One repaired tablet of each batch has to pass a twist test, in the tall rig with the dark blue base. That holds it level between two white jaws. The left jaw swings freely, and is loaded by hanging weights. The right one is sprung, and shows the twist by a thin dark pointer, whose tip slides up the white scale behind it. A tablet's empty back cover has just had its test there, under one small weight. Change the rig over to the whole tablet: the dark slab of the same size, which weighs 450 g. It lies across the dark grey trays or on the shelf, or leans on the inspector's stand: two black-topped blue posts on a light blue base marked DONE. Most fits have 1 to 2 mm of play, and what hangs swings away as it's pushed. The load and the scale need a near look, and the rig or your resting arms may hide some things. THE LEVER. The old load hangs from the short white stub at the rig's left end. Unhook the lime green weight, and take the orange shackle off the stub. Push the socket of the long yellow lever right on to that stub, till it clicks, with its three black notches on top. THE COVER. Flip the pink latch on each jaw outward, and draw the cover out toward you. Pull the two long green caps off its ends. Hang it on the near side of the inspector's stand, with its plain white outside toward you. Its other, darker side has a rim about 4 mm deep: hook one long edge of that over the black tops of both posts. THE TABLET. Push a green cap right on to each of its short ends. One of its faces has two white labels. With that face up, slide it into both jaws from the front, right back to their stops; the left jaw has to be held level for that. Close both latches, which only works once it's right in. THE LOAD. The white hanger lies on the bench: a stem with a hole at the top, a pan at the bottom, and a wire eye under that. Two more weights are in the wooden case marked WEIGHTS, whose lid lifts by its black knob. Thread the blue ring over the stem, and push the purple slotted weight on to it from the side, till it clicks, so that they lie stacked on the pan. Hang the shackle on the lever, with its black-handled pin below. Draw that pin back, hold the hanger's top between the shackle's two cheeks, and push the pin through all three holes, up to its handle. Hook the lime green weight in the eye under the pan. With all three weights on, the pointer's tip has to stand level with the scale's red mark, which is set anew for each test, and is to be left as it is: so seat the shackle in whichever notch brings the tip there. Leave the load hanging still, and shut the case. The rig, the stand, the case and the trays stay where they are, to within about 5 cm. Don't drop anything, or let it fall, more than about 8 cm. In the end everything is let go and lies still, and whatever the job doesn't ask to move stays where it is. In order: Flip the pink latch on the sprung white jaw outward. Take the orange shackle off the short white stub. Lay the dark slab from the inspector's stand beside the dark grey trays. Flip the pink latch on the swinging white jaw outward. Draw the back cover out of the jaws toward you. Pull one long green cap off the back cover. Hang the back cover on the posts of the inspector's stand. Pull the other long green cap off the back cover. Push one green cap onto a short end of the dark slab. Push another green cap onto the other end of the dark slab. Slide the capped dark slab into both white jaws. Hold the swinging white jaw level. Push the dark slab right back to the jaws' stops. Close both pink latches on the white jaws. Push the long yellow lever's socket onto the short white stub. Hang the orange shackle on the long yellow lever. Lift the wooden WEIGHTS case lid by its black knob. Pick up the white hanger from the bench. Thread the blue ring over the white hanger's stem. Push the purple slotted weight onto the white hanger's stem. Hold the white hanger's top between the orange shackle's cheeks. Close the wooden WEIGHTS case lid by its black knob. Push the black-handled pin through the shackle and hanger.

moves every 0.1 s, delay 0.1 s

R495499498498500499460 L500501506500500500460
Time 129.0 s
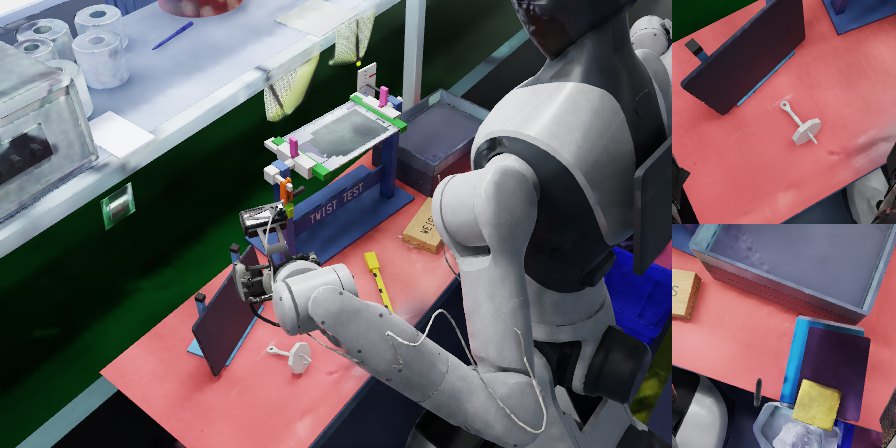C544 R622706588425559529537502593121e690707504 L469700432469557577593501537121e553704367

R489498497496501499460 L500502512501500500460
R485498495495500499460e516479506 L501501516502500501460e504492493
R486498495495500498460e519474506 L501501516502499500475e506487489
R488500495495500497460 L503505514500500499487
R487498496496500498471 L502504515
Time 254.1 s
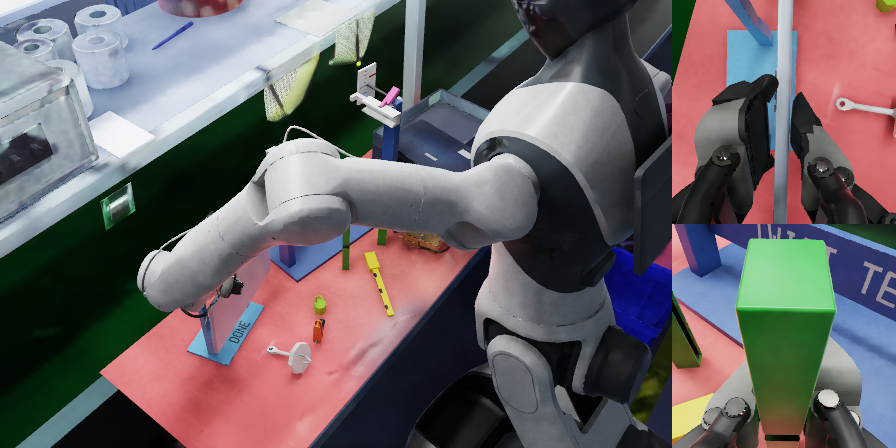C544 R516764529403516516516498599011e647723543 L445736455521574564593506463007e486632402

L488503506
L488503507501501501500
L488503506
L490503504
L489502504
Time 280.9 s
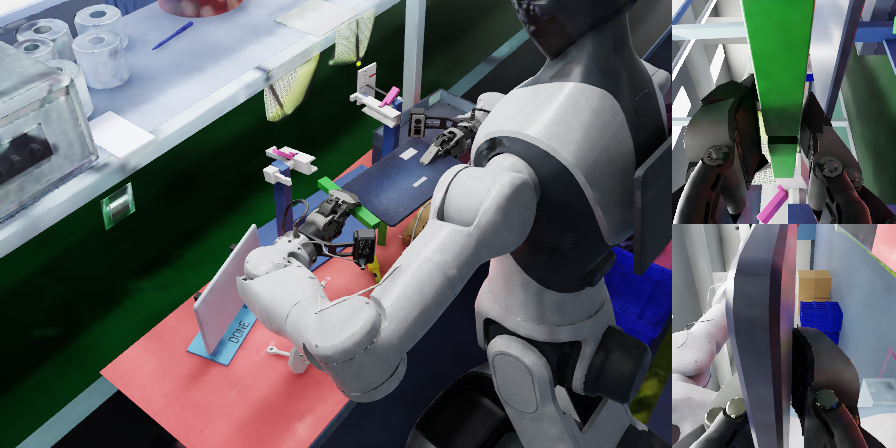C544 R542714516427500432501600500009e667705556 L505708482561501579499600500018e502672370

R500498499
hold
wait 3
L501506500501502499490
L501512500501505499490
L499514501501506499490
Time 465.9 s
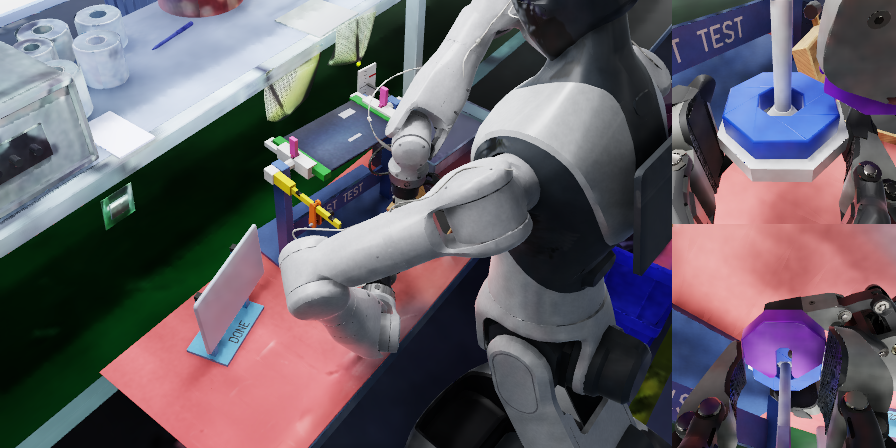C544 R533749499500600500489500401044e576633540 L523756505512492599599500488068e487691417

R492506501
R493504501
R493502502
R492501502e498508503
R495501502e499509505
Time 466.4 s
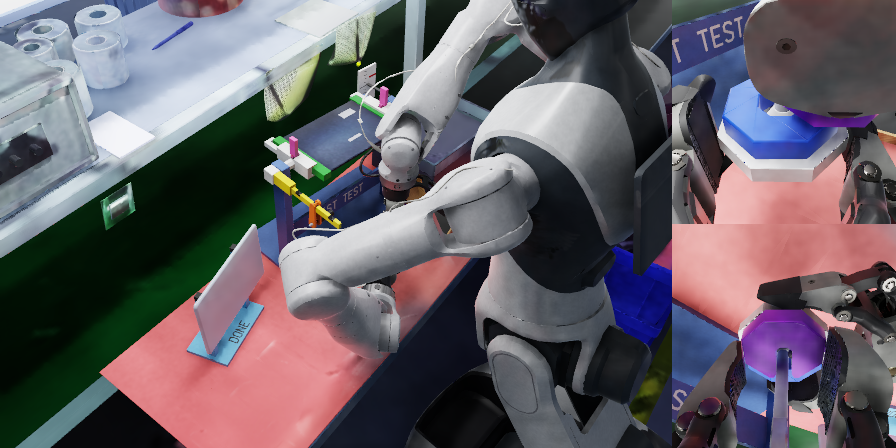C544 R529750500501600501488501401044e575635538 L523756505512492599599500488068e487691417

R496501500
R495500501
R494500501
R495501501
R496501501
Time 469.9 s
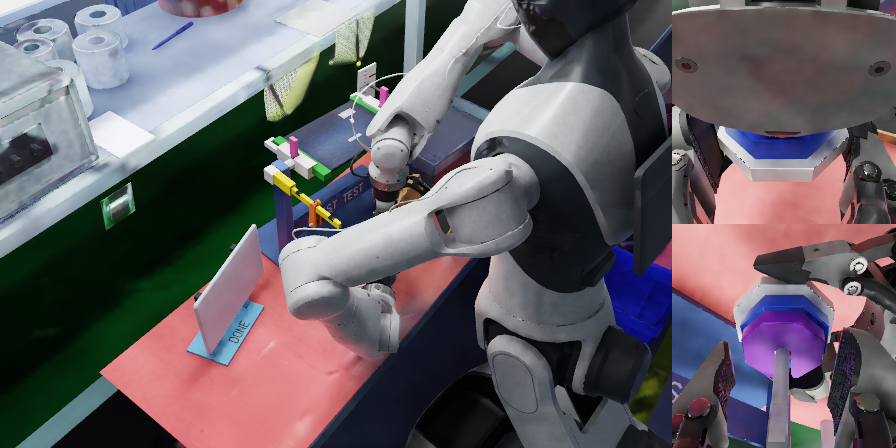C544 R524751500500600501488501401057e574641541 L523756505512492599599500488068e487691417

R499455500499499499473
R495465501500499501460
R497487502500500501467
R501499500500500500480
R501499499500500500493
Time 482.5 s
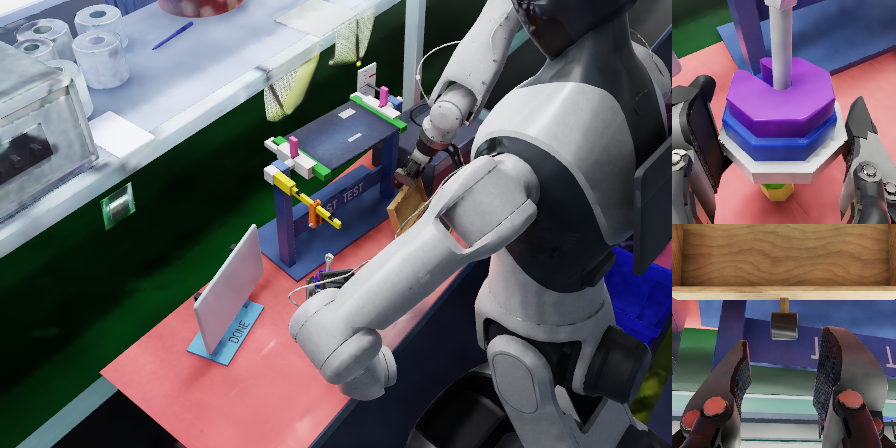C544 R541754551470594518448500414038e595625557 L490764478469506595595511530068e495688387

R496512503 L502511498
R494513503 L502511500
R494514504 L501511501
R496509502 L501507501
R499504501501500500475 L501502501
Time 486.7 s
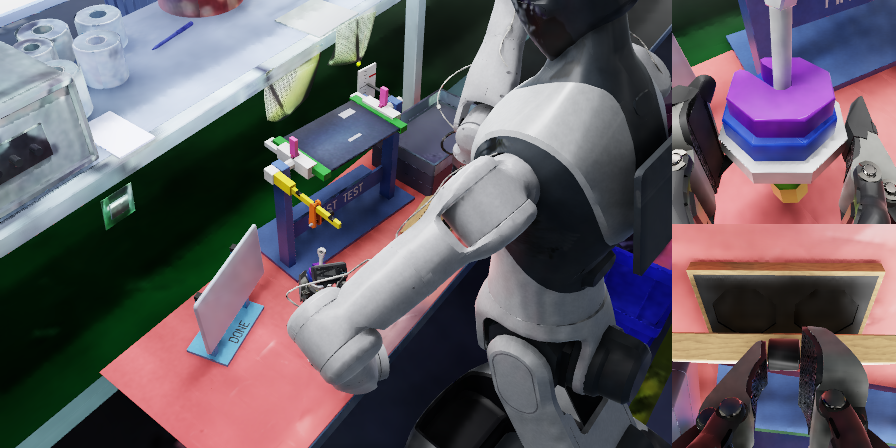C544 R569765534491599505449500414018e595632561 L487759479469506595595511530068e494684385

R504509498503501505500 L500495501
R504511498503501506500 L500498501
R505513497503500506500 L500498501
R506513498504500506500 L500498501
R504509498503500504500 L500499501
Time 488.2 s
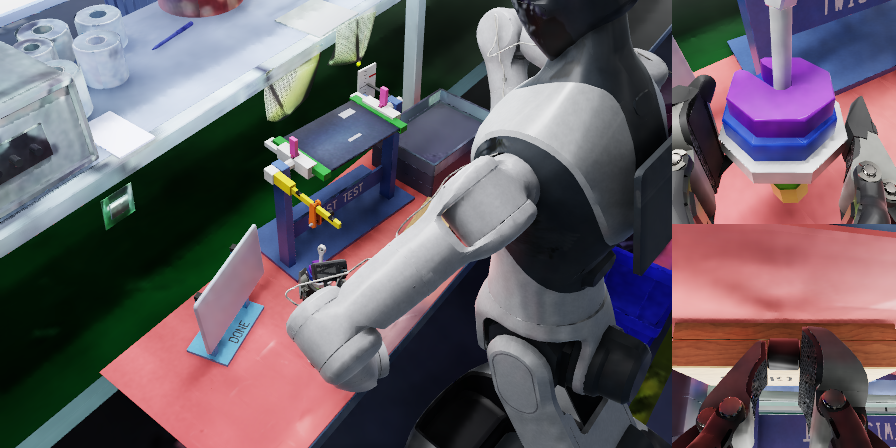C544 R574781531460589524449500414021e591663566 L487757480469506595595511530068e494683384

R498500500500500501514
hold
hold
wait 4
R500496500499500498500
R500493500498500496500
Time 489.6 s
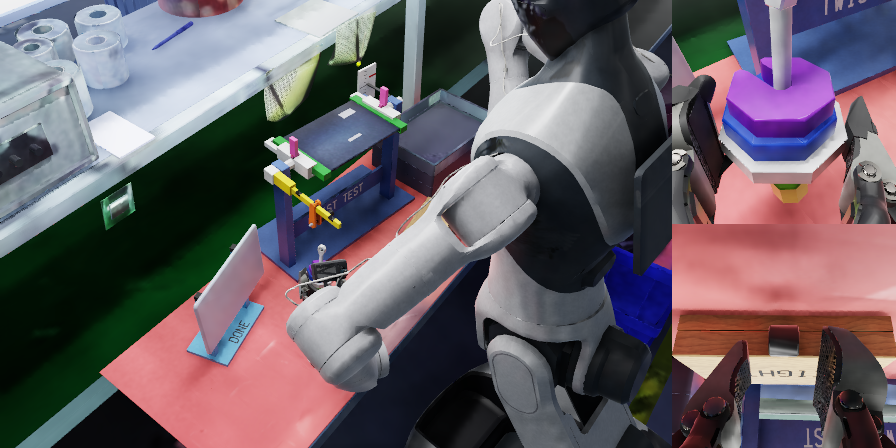C544 R574777531466592521449500414038e591657566 L487757480469506595595511530068e494683384

R500495501499500498500
R500495501499500498500
R500495500499500498500
R500496500499500498500
R500496500499500498500
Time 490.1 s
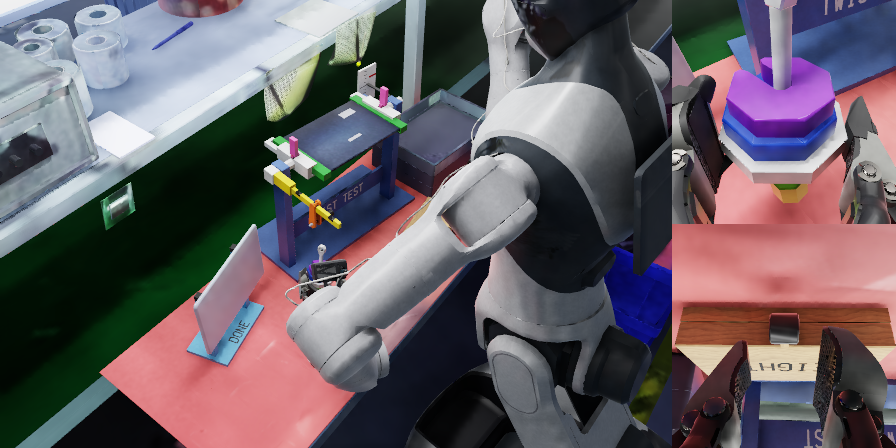C544 R575775531469593519449500414038e592653566 L487757480469506595595511530068e494683384

R500495500499500498500
R500495500499500498500
R500495501499500498500
R500495501499500498500
R500495500499500498500
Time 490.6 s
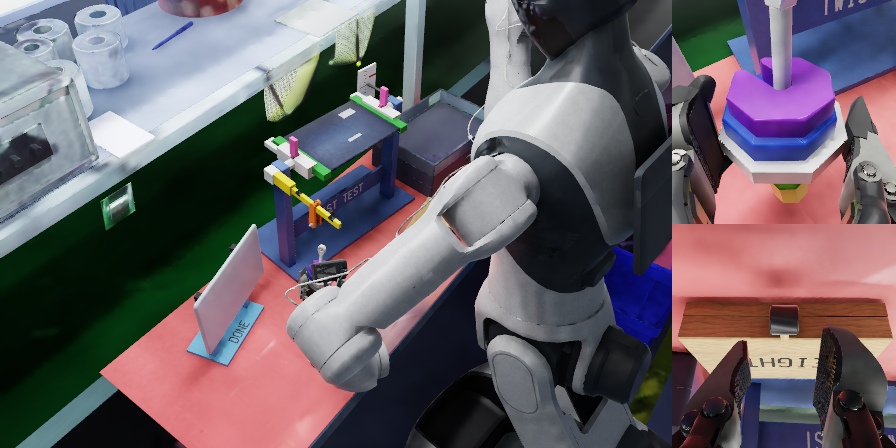C544 R575774531472594517449500414038e593649566 L487757480469506595595511530068e494683384

R500496500
R500497500
hold
hold
hold
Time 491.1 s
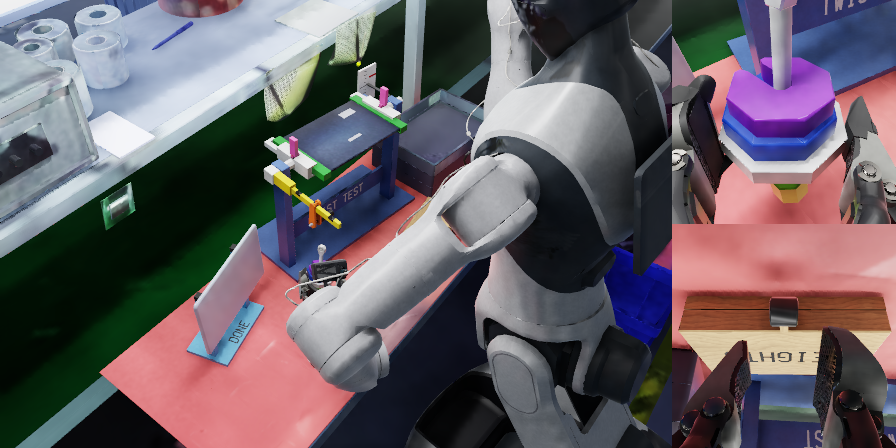C544 R574772531473595516449500414038e594647566 L487757480469506595595511530068e494683384

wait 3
R496497497497500501500 L501495501500503499490
R491494495495500502500 L502491501501506499490
R487493495494501504500 L500489499501506499490
R486493494494501505500 L500490499501505499490
R487493495495500505500 L500490499501505500490
R490494496496500503500 L500493500500504500490
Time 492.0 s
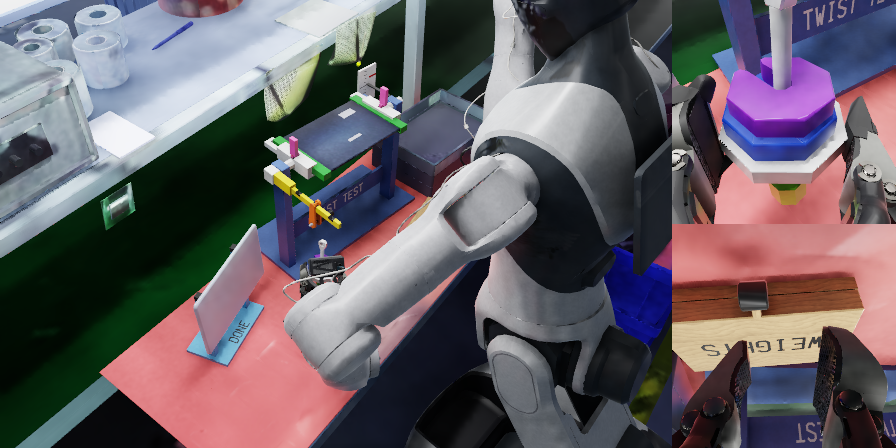C544 R570769528469595508449490415038e597644567 L488753480479504598597509521068e494679383

R491494496496501503500 L500493499500504499490
R488493495495501504500 L501491500501505499490
R488493494494500504500 L500490500501505500490
R487493495494500504500 L500490500501505499490
R487493496495501504500 L500490499501505499490
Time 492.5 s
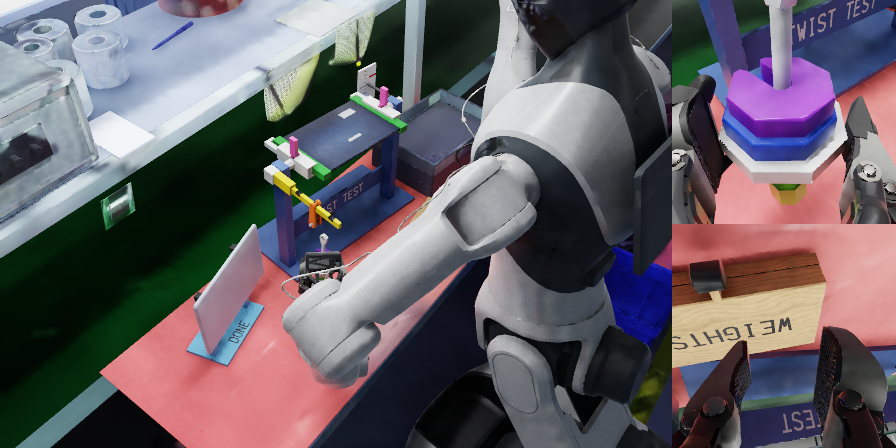C544 R565766525463593499449479417038e600642568 L489748480488502599599507512068e493676381

R490494497496501504500 L500492499501504500490
R490494496496500504500 L500491500501504500490
R489494495495500504500 L500490500501505499490
R487493495495501504500 L499489500501505499490
R487492495494501504500 L499488501501505500490
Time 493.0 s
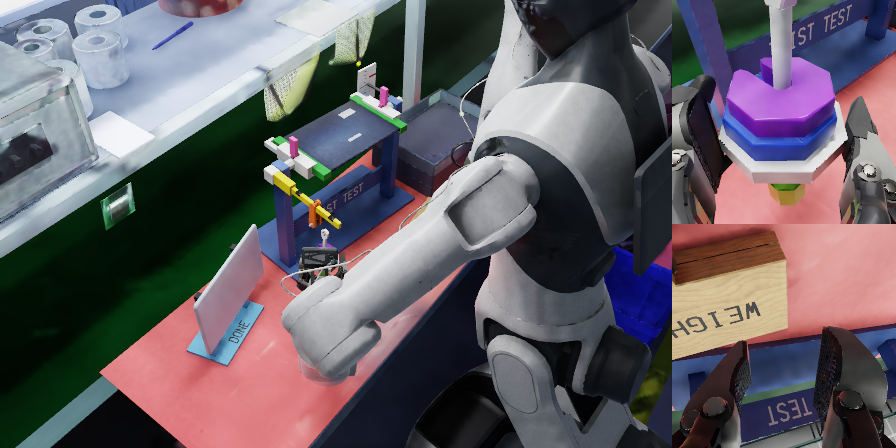C544 R560763522457590491450469419038e603641570 L490744480498501600600505502068e493673380

R487492494494501504500e510503506 L499488501501505500490
R490495497496501503500 L499491501501503500490
R490495496496500503500 L498496500
R489494494495500504500 L499498500
R488493494494501505500 L499499500
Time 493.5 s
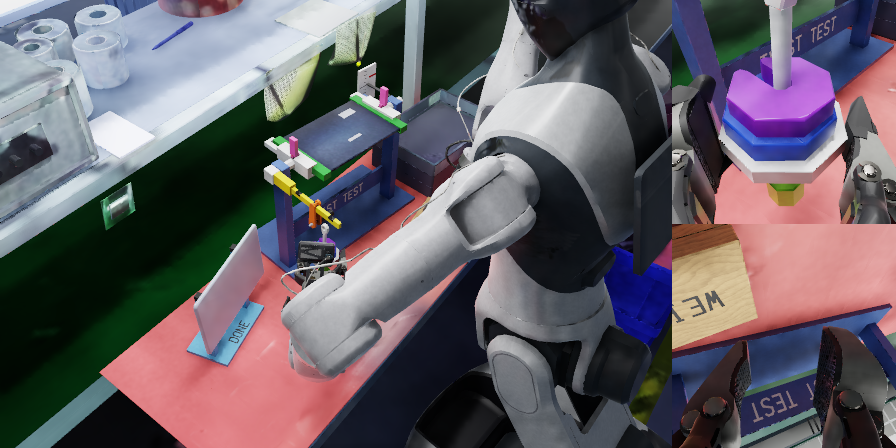C544 R554760520452586484452458423038e606641571 L490741480504500600600505496068e493671379

R488493494494501504500 L499499500
R488494495494501504500 L499499500
R490495496496500503500
R492496496496500503500
R489494494495500504500
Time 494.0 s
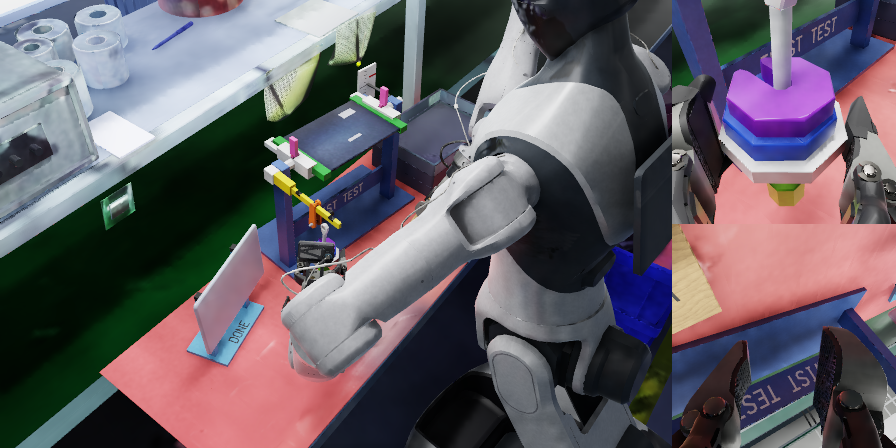C544 R549757517446581477454449427038e608642573 L490740480504500600600505496068e493671379

R488493494494501504500
R488493494494501504500
R488493494494500504500
R491495496496500503500
R491496496496501503500
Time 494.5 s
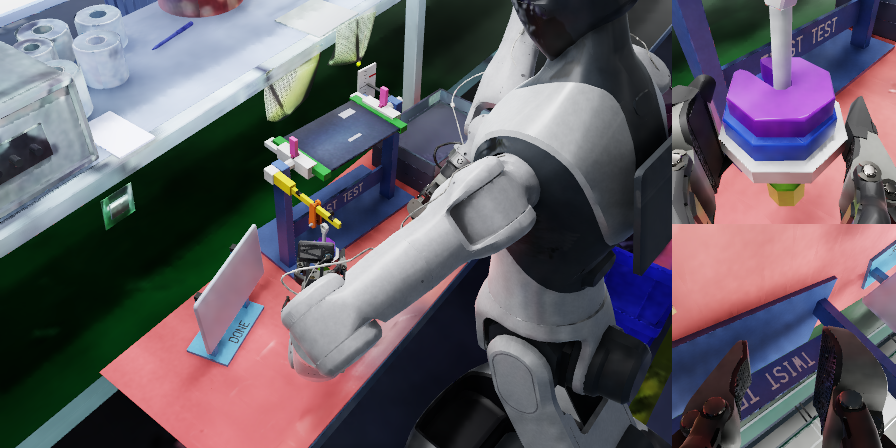C544 R543753514440574469458439433038e610644574 L490740480504500600600505496068e493671379

R490494494495501504500
R488493494494500504500
R488493494494500504500e505510504
R488494495494501504500e505511504
R492496495495501503500
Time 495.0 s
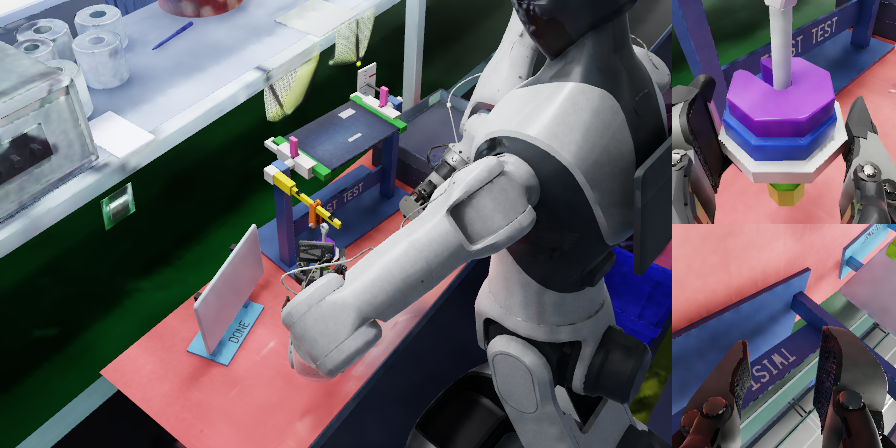C544 R537750511435567463462430440038e611647575 L490740480504499600600505496068e493671379

R491496496496500503500
R489494494495500504500
R488493494494501504500
R489493494494501504500
R488494494494501504500
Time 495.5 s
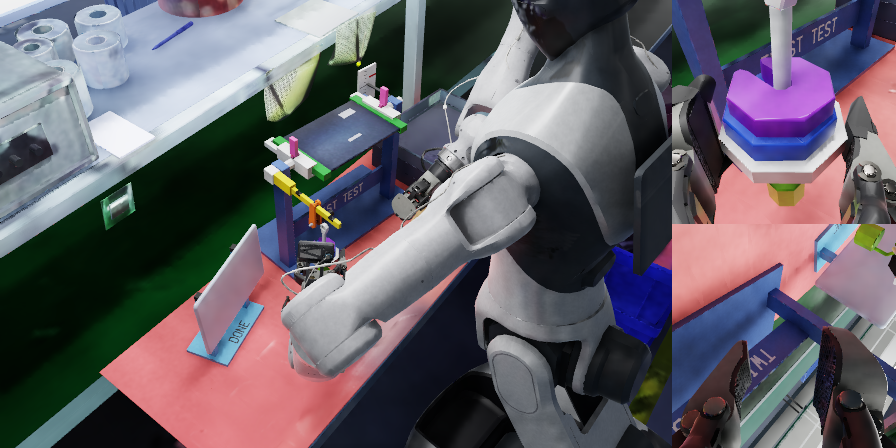C544 R533747508431560459465423446038e611651576 L490740480504499600600505496068e493671379

R492496495496500503500
R492496495496500502500
R490494494495500503500
R488493493494500504500
R489494492494500504500e500514501
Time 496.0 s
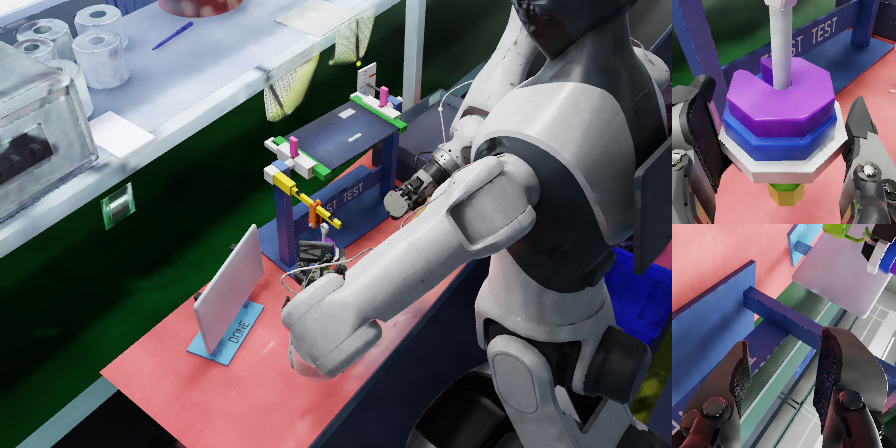C544 R527743506427551454470416454038e611654576 L490740480504500600600505496068e493671379

R488494493494500504500e500514501
R491496495495500503500
R492496496496501503496
R490494494495500504500
R488493492494500504500
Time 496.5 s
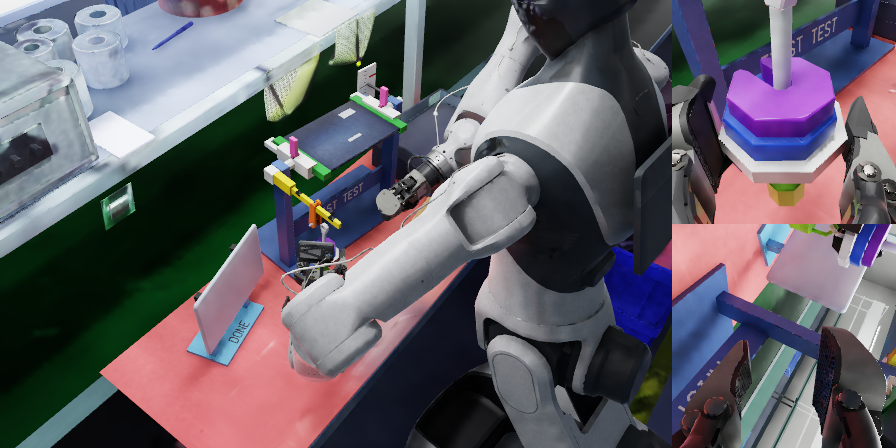C544 R521740503424541450476410463036e610659576 L490740480504500600600505496068e493671379

R489494492494500504500
R489494492494500504500
R492496494496500502500
R492496493496500502500
R490494492495500504500
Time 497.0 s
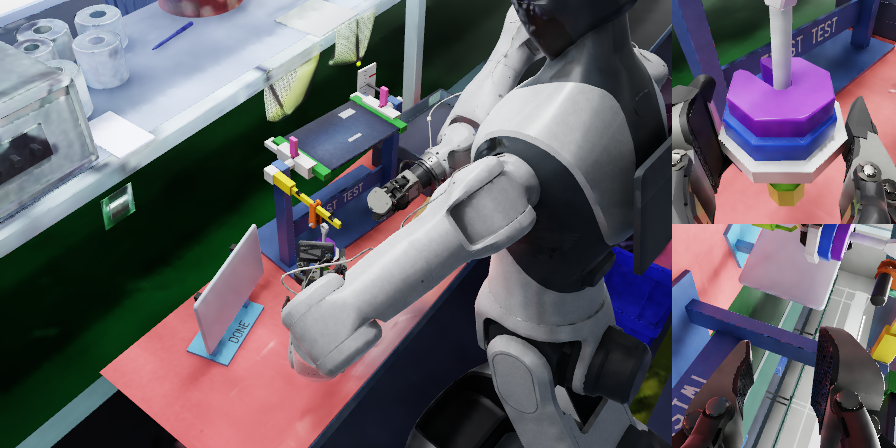C544 R516736501421532447481406471035e608664575 L490740480504500600600505496068e493671379

R489494492494500504500
R489494492494500504500
R488494492494500504500e497515497
R492496493496500503500e499513498
R492495494495500503500
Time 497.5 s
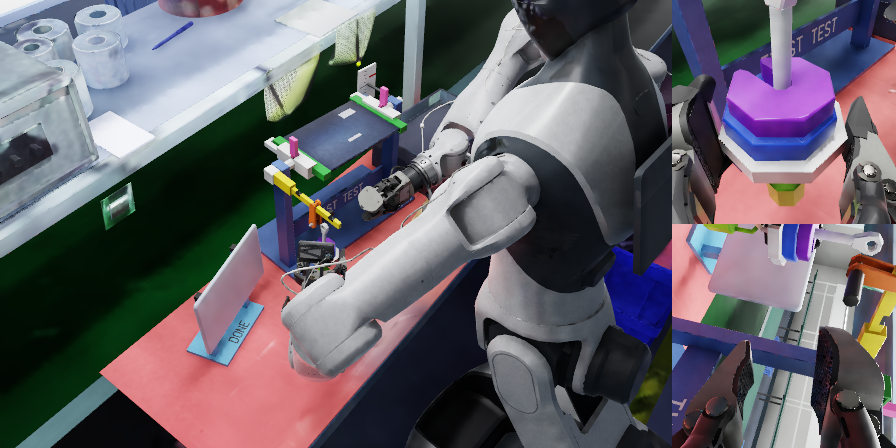C544 R510733497419521445488403480035e606669574 L490740480504500600600505496068e493671379

R490494494494500503500
R489494493495500503500
R490495492495500503500
R491495493495500503500
R493496494496500503500
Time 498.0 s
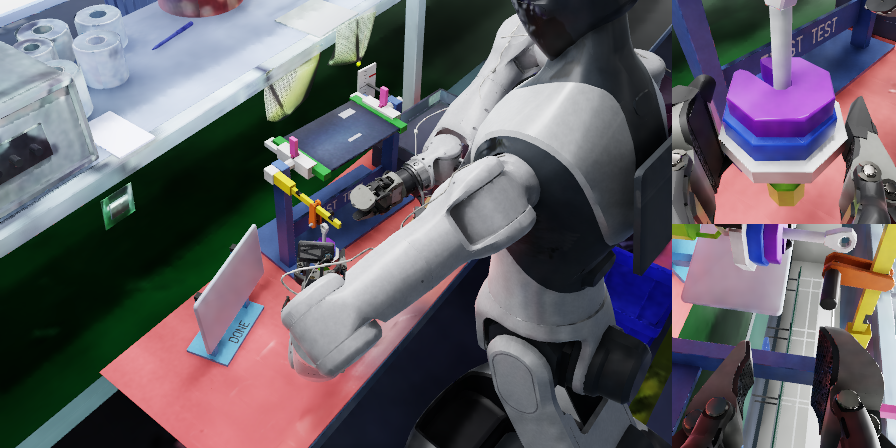C544 R505730495418512444493401489035e604673572 L490740480504500600600505496068e493671379

R494497495497500502500
R495497494497500502500
R495497494497500502500
R495498495497500502500
R495497496497500502500
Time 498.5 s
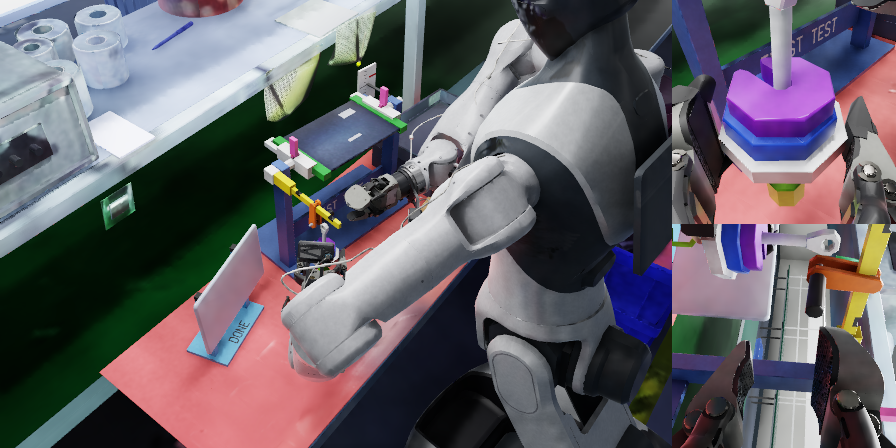C544 R502728493417505444497400494035e602676571 L490740480504500600600505496068e493671379

R495497496
R496498496498500501500
R496498496498500502500e500508497
R497499496
R497499497498500501500
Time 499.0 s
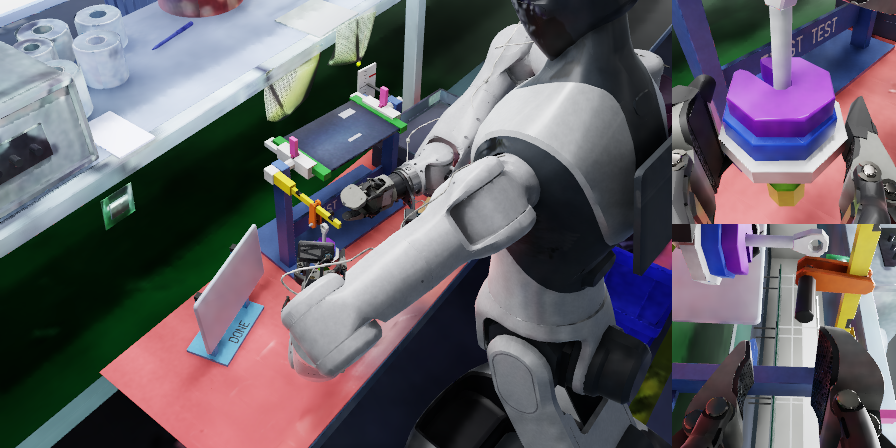C544 R500726493417502445500400497035e601679570 L490740480504500600600505496068e493671379

R497499497
R497498496498500501500
R497498496498500501500
R497498496498500501500
R497498496498500501500
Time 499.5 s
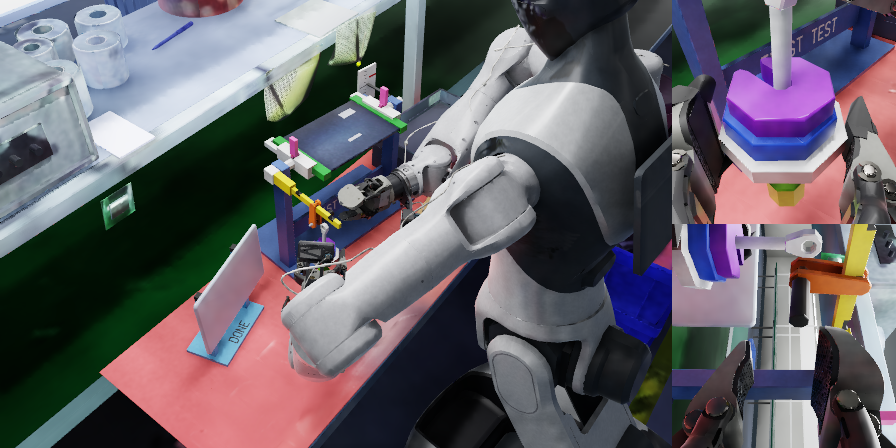C544 R499725492416499445502400500035e600681569 L490740480504500600600505496068e493671379

R497498496498499501500
R498498496498499502500
R498498497e502509498
R499500497e503508499
hold
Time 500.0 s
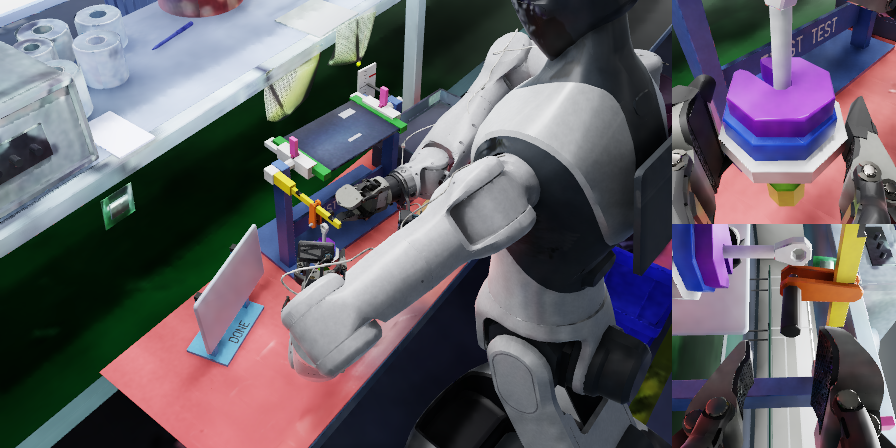C544 R497724490417495444504400503035e600683568 L490740480504500600600505496068e493671379

hold
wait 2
R496500496
R491498493
R490497490
R490497489
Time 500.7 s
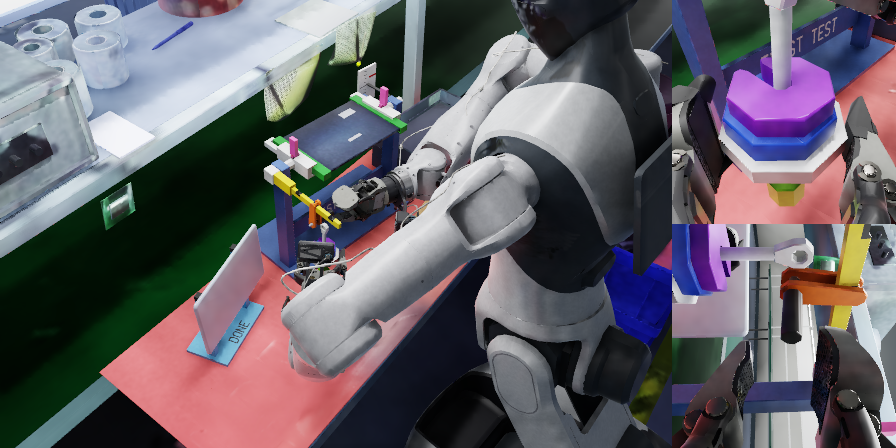C544 R495724489417495445504400503035e599684567 L490740480504500600600505496068e493671379

R490497489
R490496490
R494498493
R498499496499500500466e500505498
R500500499499500500466
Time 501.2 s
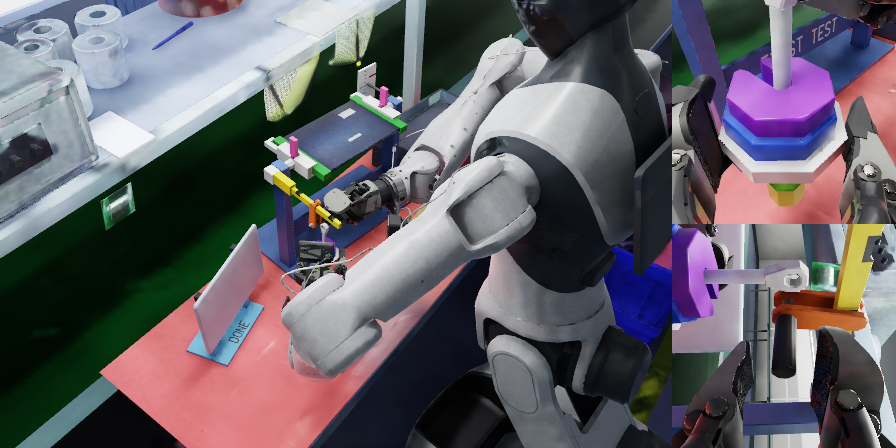C544 R491723485417495444504400503028e595684564 L490740480504499600600505496068e493671379

R500500500499500500479
R500500501500501500488
R500500500500501500488
R500500499500500500488
hold
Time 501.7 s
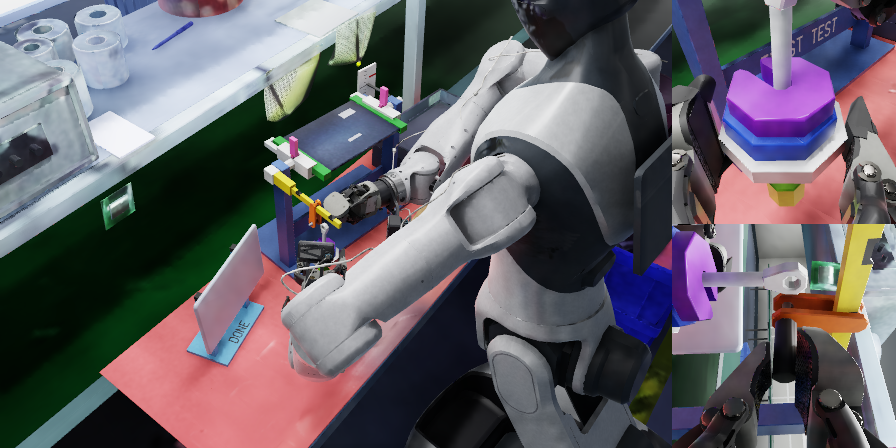C544 R491723485417495445504400504013e596685564 L490740480504499600600505496068e493671379

hold
R502499502505500494490 L500498501
R504497504511500489490 L501497502
R506492507509500492490 L501496504
R506493507505500496490 L500496504
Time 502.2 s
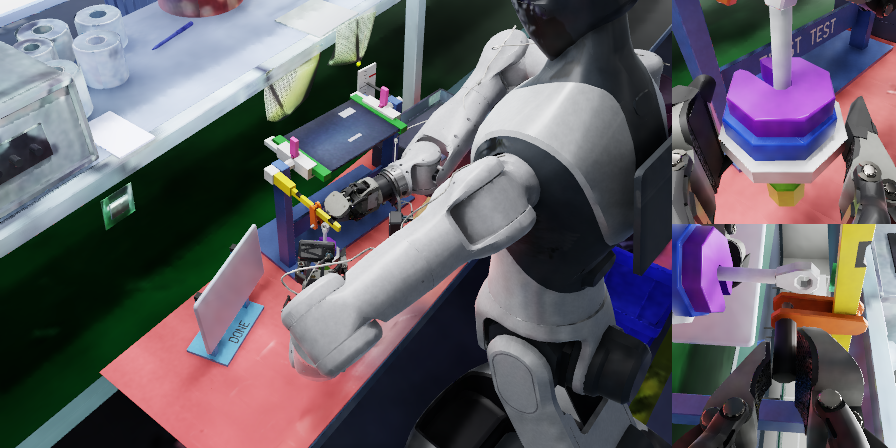C544 R492723486417508445494400495013e596680567 L491740481504500600600504496068e493670379

R504498505503500498490 L499497503
R504499505 L499499502
R504500506
R504500507
R503500505
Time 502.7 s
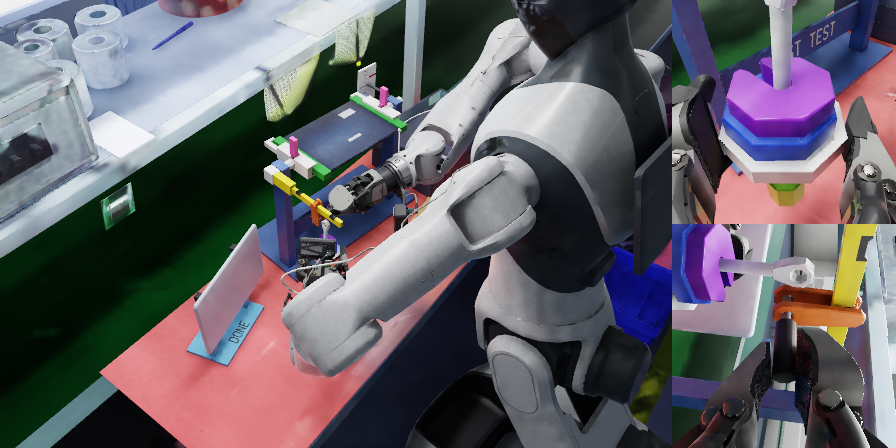C544 R494721488417512445491401491013e598675569 L491739481504500600600504496068e493670379

R504500503498500501490
R504500503498500502490e506508502
R504503504498500502490
R502501504498500502490
R502500504498500502490
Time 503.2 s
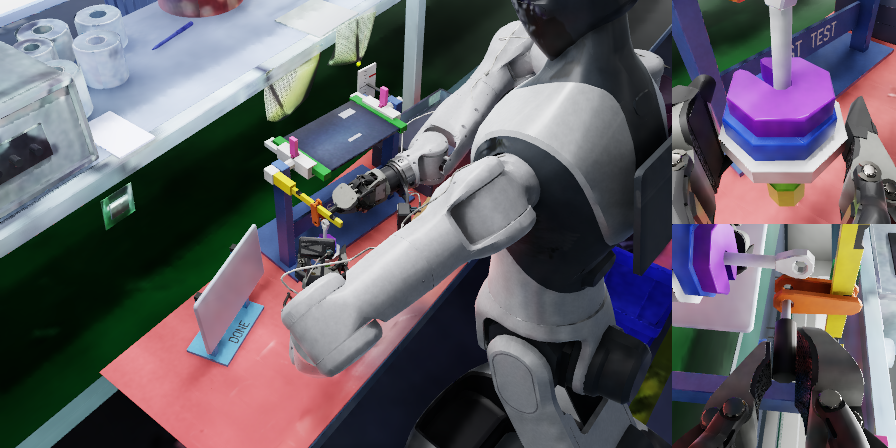C544 R496721490417509445494400494013e601677570 L491739482504500600600505496068e493670379

R502500503
R503501503498501502490
R503501503498500502490
R503503504498500501490
R502502505498501502490
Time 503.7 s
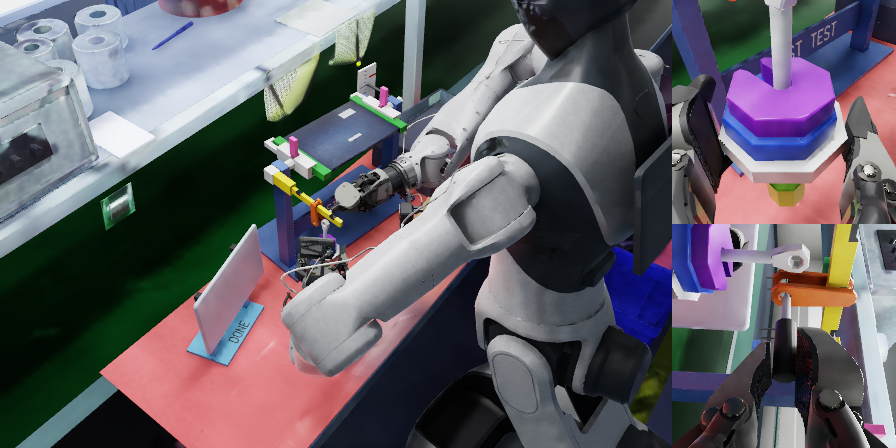C544 R497721491417504444497400497013e602679570 L491739482504500600600505496068e493670379

R503502504498501502490
R503503503498500501490
R502502502
R501502502
hold
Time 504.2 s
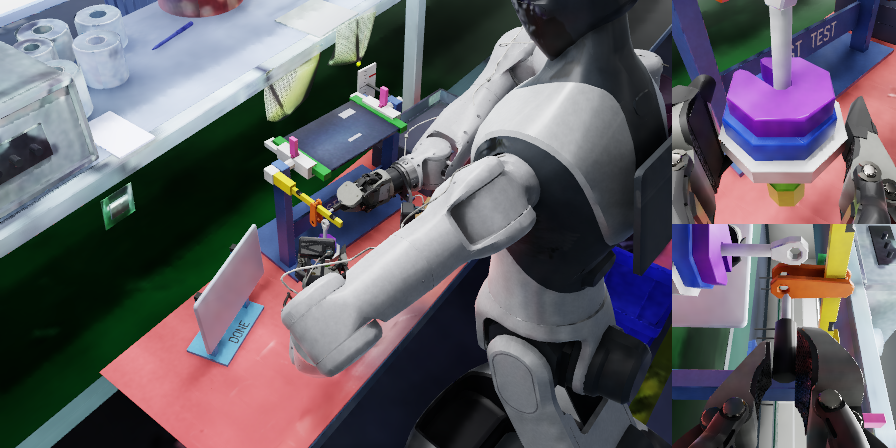C544 R498722492417501444500400500013e603681570 L491739482504500600600505496068e493670379

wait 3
R499502499 L499502501
R497502497 L497504501
R498502496 L497504501
R499500497 L498502500
hold
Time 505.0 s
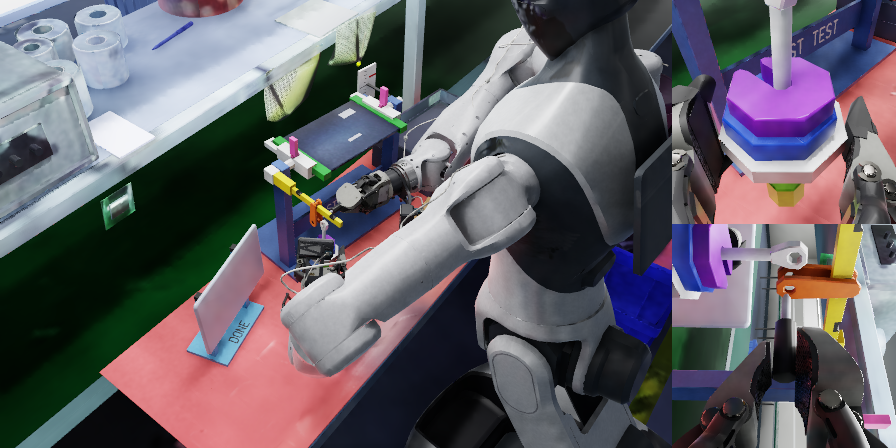C544 R498723492417501445499400500013e603681570 L490740482504500600600505496068e493671380

L498500501
L497500502
L496500503
L496501502
L497501502
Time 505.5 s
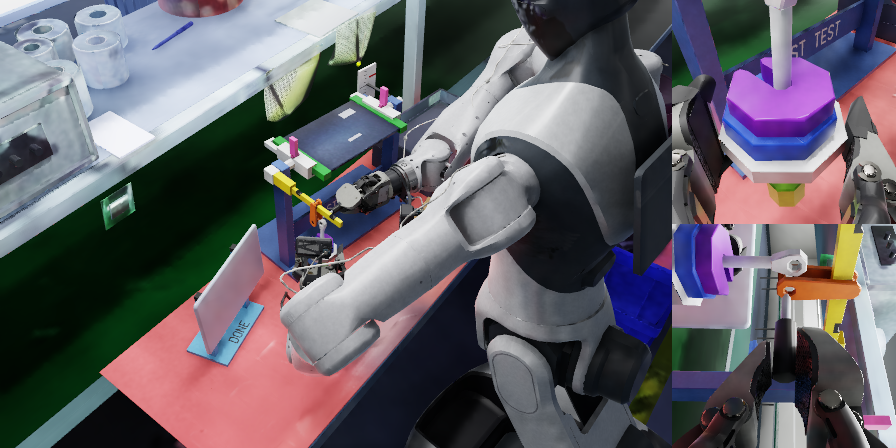C544 R498723492417501444499400500013e603681570 L489740483504499600600505496068e493672380

L497501502
L496500503
L496500503
L497501502
L497501502
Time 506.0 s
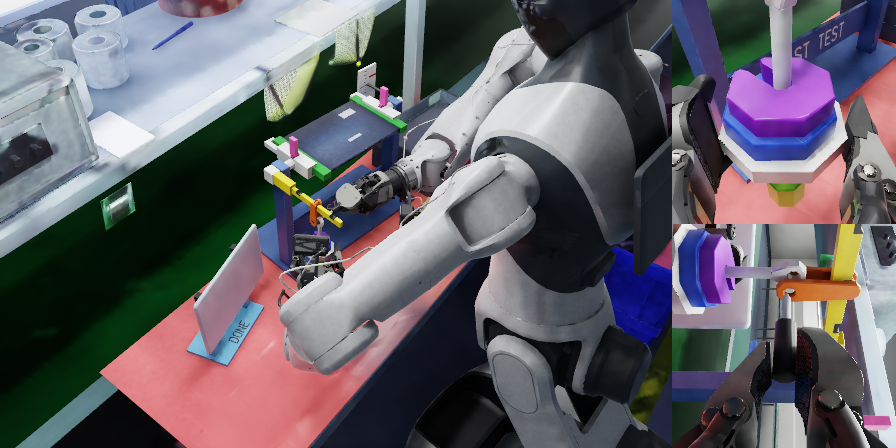C544 R498723491417501444499400500013e603681570 L488740485504499600600505496068e492672381

L496501502
L496501502
L497501502
L497501502
L498500501
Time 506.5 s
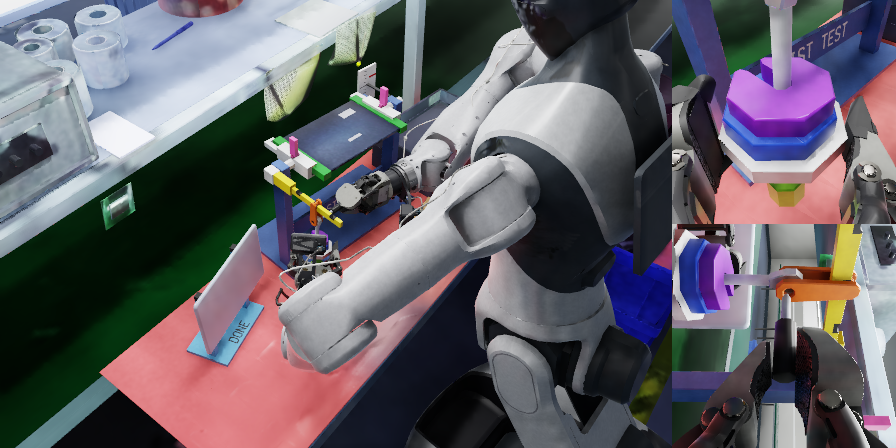C544 R498723491417501444499400500013e603681570 L487740486504499600600505496068e492673382

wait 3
R499499500
hold
R498499499
R497500498
R497500497
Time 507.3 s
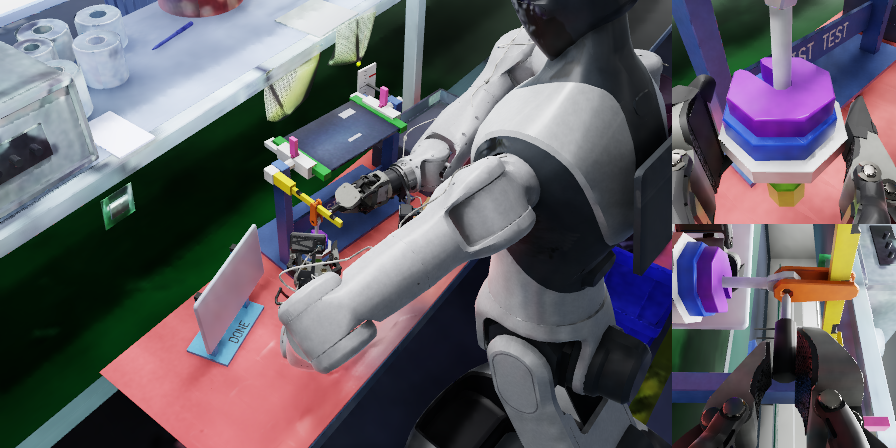C544 R497722491417500444500400500013e602681570 L486740486504499600600505496068e492673382

R497500497
R498501497
R498501497
R498501497
R497501497
